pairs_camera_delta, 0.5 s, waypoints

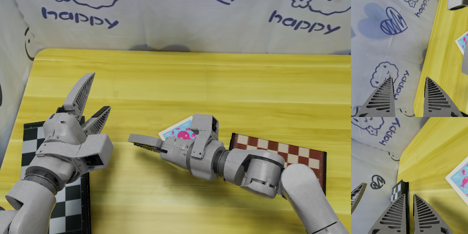R -98 59 877, -81 -15 57, 49 39 78, 18. L -171 -49 767, 21 -66 73, 25 75 61, 81. Camera 861, 0 -51 -86

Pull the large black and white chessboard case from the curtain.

R: position x=-85 y=+7 z=+9 rotation rx=-1.6 ry=-7.1 rz=+0.1 grip=+7 | L: position x=+0 y=+0 z=+0 grip=+1
